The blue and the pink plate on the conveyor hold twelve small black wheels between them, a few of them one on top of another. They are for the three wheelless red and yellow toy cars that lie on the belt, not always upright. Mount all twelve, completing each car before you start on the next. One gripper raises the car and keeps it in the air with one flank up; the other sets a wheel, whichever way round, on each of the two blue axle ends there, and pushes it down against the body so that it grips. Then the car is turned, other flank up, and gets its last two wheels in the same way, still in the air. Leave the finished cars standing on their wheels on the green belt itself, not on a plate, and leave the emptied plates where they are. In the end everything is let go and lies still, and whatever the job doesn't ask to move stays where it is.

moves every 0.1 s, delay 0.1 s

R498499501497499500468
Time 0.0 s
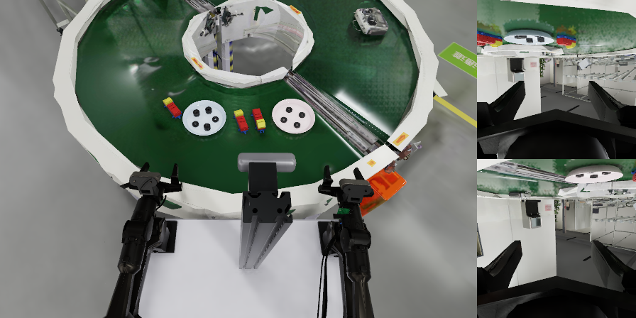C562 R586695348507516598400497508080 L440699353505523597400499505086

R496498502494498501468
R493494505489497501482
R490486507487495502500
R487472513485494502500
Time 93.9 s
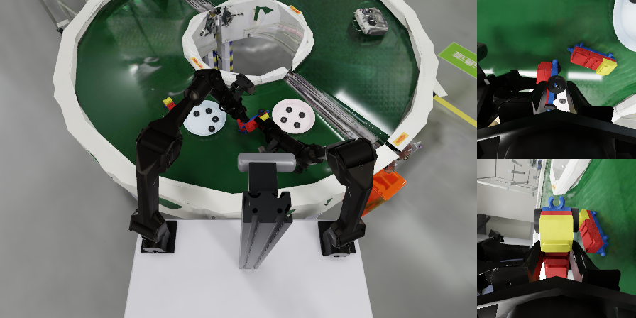C562 R519707401436520574531595500031 L508702399544589511446517583027

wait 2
L501501499
L502503498
L502504498
L502504498
L501505498
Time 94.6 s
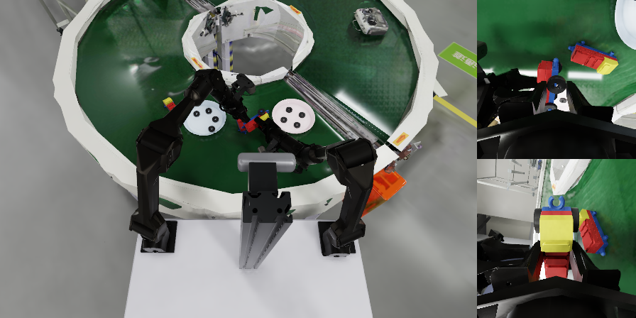C562 R519707401436520574531595500031 L509702399545589511446517583027

L500506498
L500507498
L500507498
L500508497
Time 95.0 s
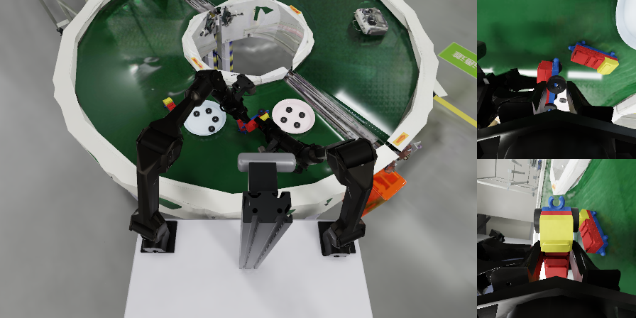C562 R519707401436520574531595500031 L509702399545589511446517583027

L500508497
L501509497
L501510497
L501511497
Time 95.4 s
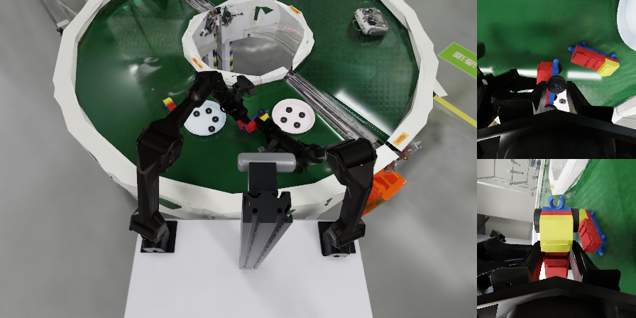C562 R519708401436522574531595499031 L509704399545589511446517582027

R500497500 L502513497
R500496500 L503514496
R499495499 L503516496499502502490
R499493499 L503517496
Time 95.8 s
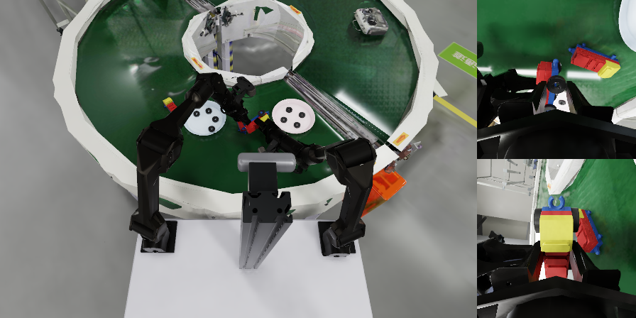C562 R520710401437523574532595498031 L510705399545588512445517582027

R499492500503499502490 L503518495
R498492500503499502490 L502517495
R497492500502499502490 L501516495
R497491499502499502490 L499508496
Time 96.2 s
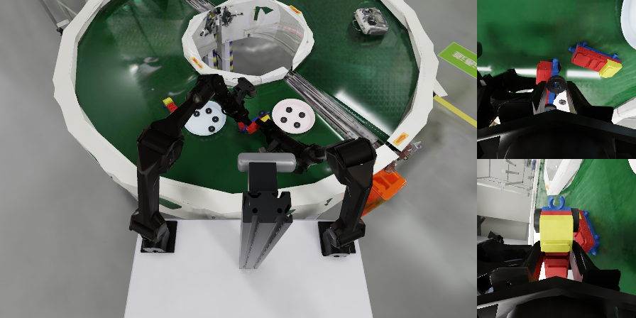C562 R520710401437524574533594498031 L511706399545588513445516582027

R497492500502499502490 L498500497498502502490
R497492500 L498501497498502502490
R498494500 L498504496498502502490
R499498500 L497508496498501502490
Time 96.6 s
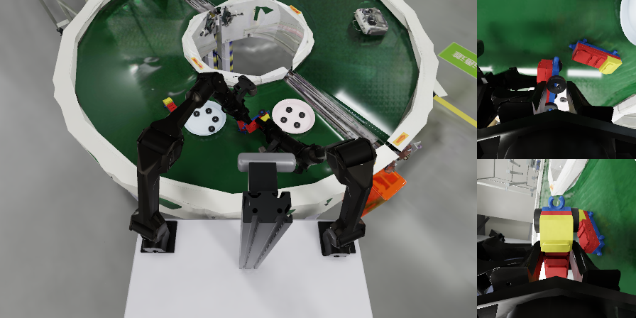C562 R520708401437521574531595500031 L511703400546588513446516583027

L497510496498501503490
L497510496498501503490
L497510496498501502490
L497509496498501502490
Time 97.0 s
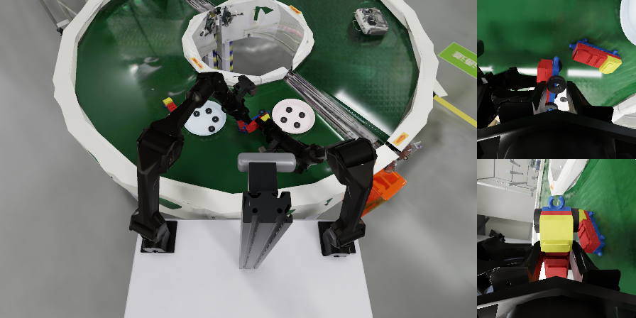C562 R520708401437521574531595499031 L511704400546588512446516583027

L497509496498501502490
L498508497
L498506498
R500498501 L498505498
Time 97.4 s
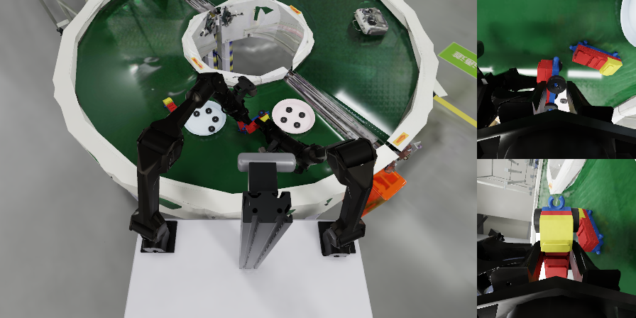C562 R520709401436522574532595499031 L511704399545588512446516583027

R500498501 L499505498
R500497501 L499504498
R500497501 L499503499
R500497501 L499503499
R500497501 L499503499
R500497501 L499503499
R500497501 L499503499
R500497501 L499502499
R500497501 L499502499
R500498501 L499502499
R500498501 L500502499
R500498501 L500502499
R500498501 L500502499
R500498501 L499502499
R500498501 L498497499
R500498501 L496492499
R500498501 L495488499
L495484501
L493484503
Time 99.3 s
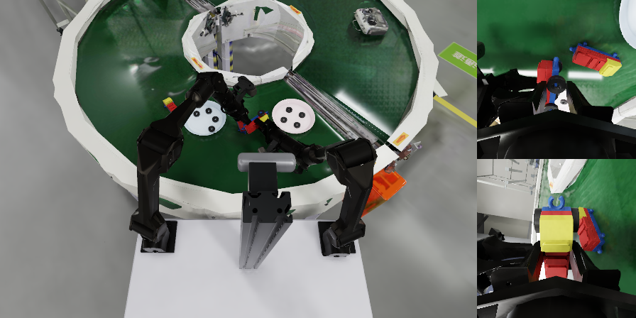C562 R519708400436521574531595500031 L510703399544589511447516583027

R502502500 L492485504
R503505500 L494487505
R503507499 L497488506502498499490
R504508499498501498490 L498488506503498499490
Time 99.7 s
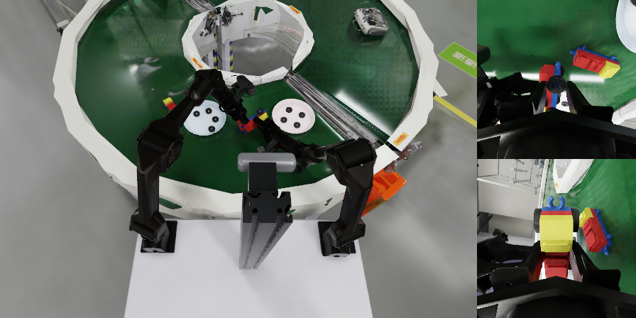C562 R518706401435519574530595502031 L508703398543590508448518583027

R503508499498501498490 L498488506503498499490
R503507499 L498488506503498498490
R503507499 L497488506503498498490
R503507500 L500490505503499499490
R503507499 L501492504
R503507499 L502494503
R502507499 L503496502
R502507499 L503496502
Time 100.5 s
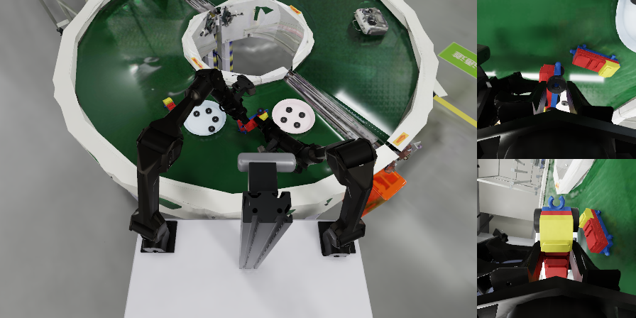C562 R518706401435519574530595502031 L508702398543590509448517583027

R502507499 L502496503
R502506499 L501496503
R501506499 L501495503
R501505500 L502495503
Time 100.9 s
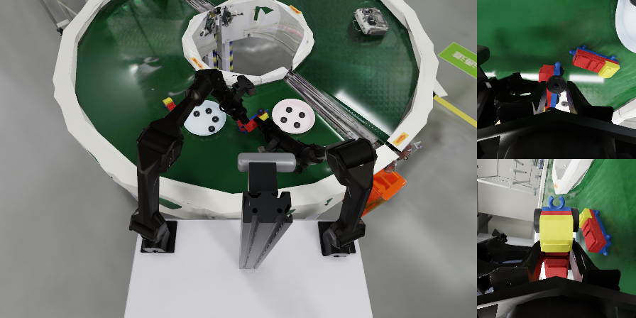C562 R518707401436520574530595501031 L508703398543590508447517583027

R500503500 L502494504
R500502500 L502494503
R500502499 L501495502
R499502499 L501495502
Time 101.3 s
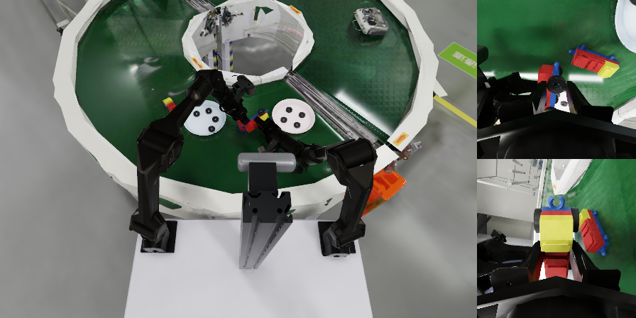C562 R519707401436520574531595501031 L508703398543590509447517583027

R499502499 L501496501
R499502499 L501496501
R499502499 L501496500
L501496500
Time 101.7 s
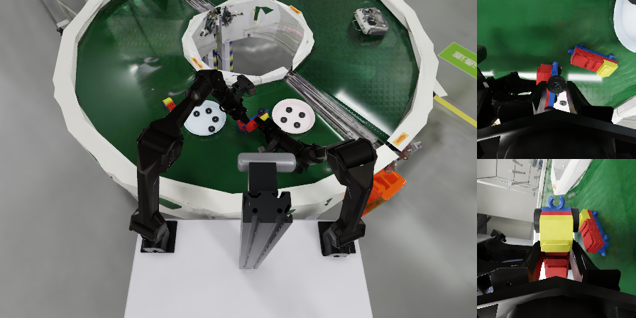C562 R519707401436520574531595501031 L508703399543590510447516583027

R499502499 L501497500
L501498500
L501498500
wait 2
L501499499
L501499498
L501500498
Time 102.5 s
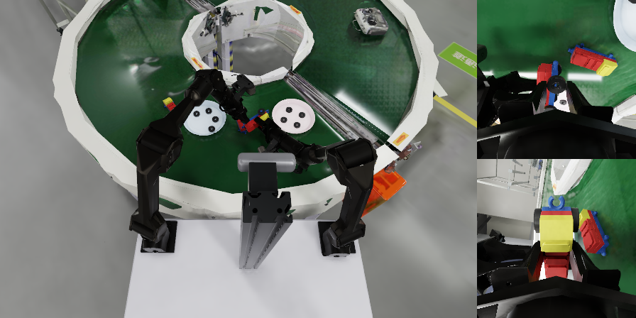C562 R519707401436520574531595501031 L508702399543590511447516583027

L501503499
L501505499
L502506499
L502506498
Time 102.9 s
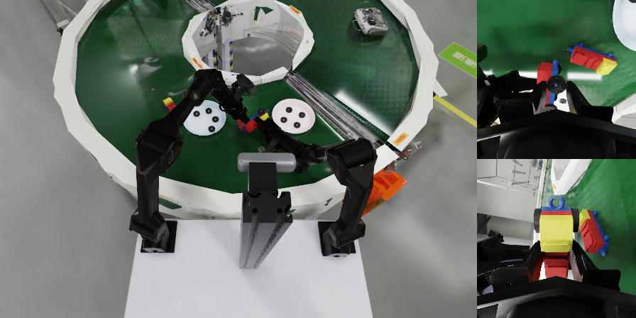C562 R519707401436520574531595501031 L508702399543589511447516583027

L502507498
L502507498
L503507498
L503508498
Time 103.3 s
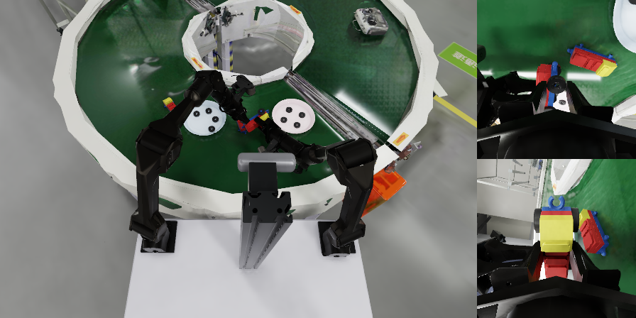C562 R519707401436520574531595501031 L508703399543589511446516583027

L503509497
L504510497
L505511497
R500497501 L506513497
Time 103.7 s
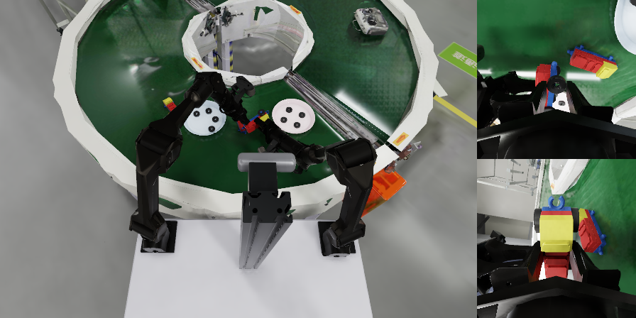C562 R519708401436521574532595500031 L508704399543589512445516582027

R499496501 L506515497499501501490
R499495501 L506516496
R498493501 L506517496
R499493501 L505516495
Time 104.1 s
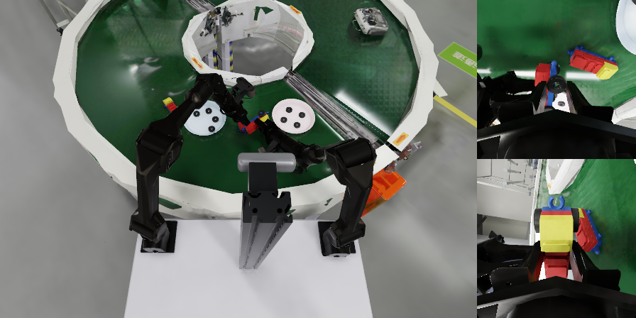C562 R520710401437523574533594498031 L509706399544589512445515582027

R498492501 L505514495
R498491501502500502490 L503506496
R498491501502500502490 L501498497498502502490
R498492501 L501499497498502502490
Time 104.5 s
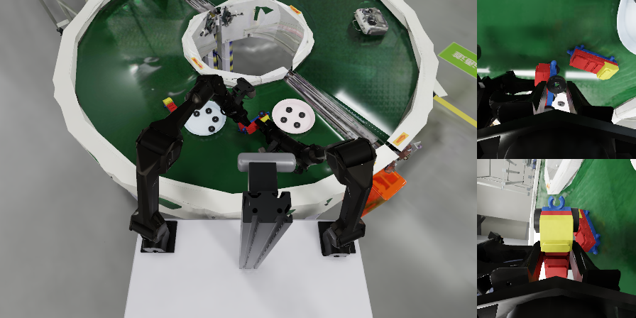C562 R520709401437522574532595499031 L509705399544589513445515582027

R499495500 L501502496498502502490
R500499500 L501507496498502502490
L501508496498502502490
L501509496498502502490
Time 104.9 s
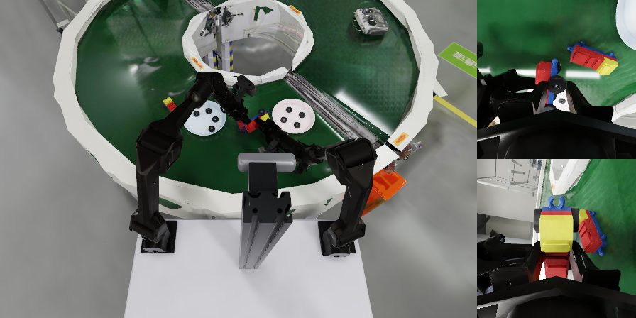C562 R519708401436520574531595500031 L509703399544589513445515582027

L501509496498502502490
L501508496498501502490
L501508497
L501506497
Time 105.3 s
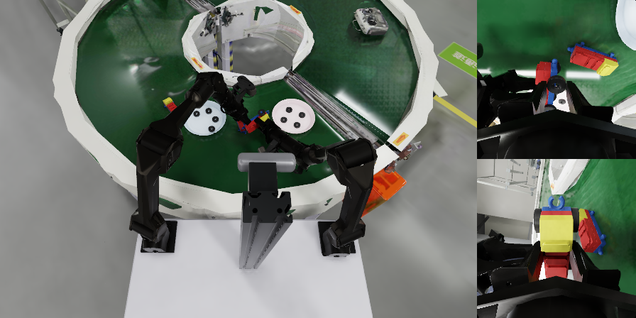C562 R519708401436522574532595500031 L509704399543589513446515583027

L501505497
R500498501 L500504497
R500497501 L500503498
R500497501 L500503498
R500498501 L500503498
R500497501 L500502498
R500497501 L500502498
R500498501 L500502498
R500498501 L500502498
R499498501 L500502498
R500498501 L500502499
R500498501 L500502499
R500498501
R499498500
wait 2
R500498501
L499496499
L497491499
L496487500
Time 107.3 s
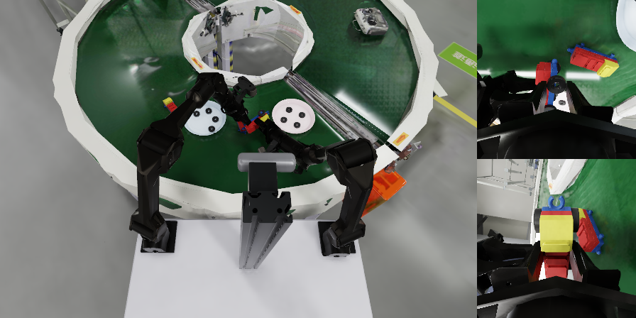C562 R519708401436521574531595500031 L509704399543590511446515583027

L495484501
L493484505
R503508500498500497490 L490482508503499499490
R503509499498500497490 L491484508503498498490
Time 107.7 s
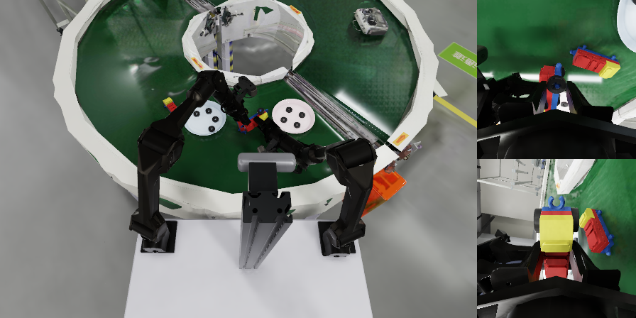C562 R518706401435518574529596502031 L509703398542590510447516583027

R503509499498501497490 L492485507503498498490
R504509500498501497490 L493485507503498498490
R503509499498501497490 L493485507503499498490
R503508500498501497490 L493485507503499498490
R503508500498501497490 L493485507503499498490
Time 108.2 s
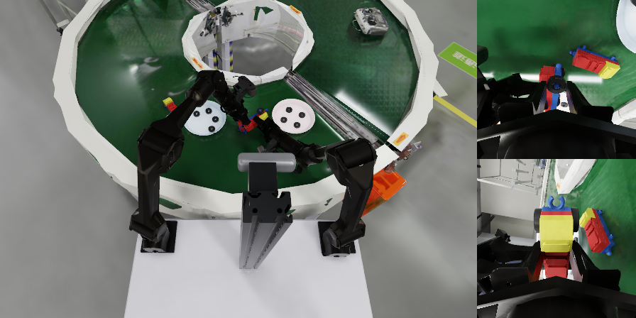C562 R518706401435518574529596502031 L509703398542590509447517583027

R503508500 L496487506503499498490
R503507500 L498490505
R503506500 L499493504
R503505500 L501494503
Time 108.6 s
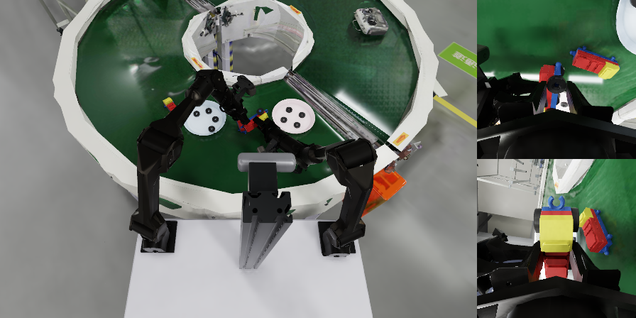C562 R518707401436520574531595501031 L508703398542590509447517583027

R502503500 L501494503
R499502498 L501494503
R497502497 L501494503
R497502497 L501494503
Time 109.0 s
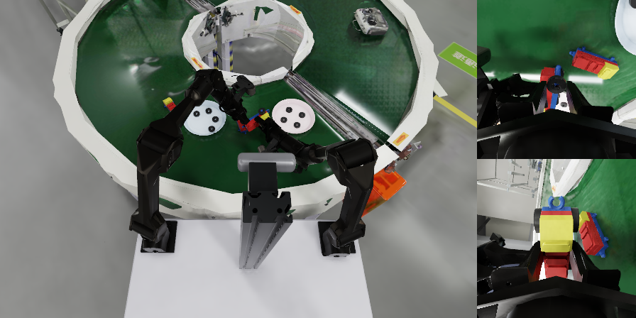C562 R519707401437520575531595500031 L508702398542590509446517583027

R497501497 L501495503
R498501497 L501497504
R498501497 L501498504
R497500498 L501499503
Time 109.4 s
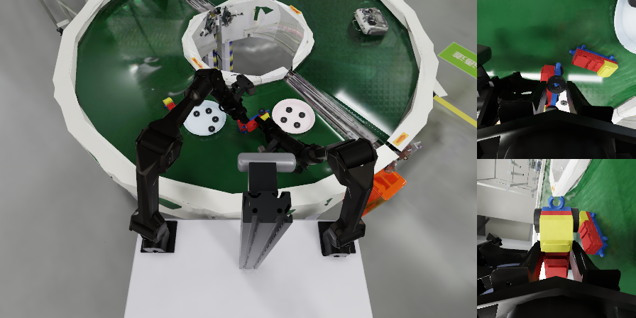C562 R519707401437521575531595500031 L508701398543590510446517583027

R497499499 L500500502
R498499499
hold
hold
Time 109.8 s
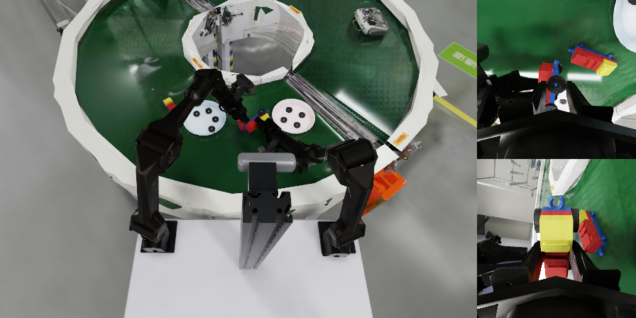C562 R519707401437521575531595500031 L508701398543590511446516583027

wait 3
L502501499
L504502498
L504503499
L504503499
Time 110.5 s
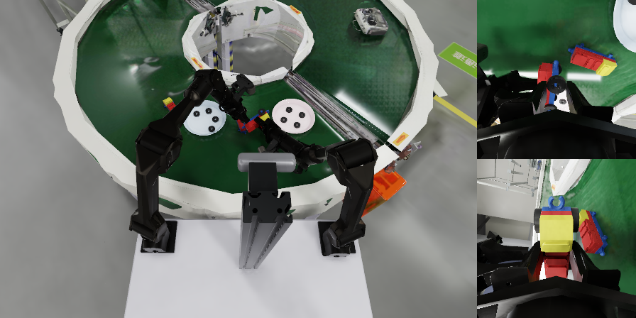C562 R519707401437521575531595500031 L508702399543589511446516583027

L504504498
L504504498
L504504498
L504504498
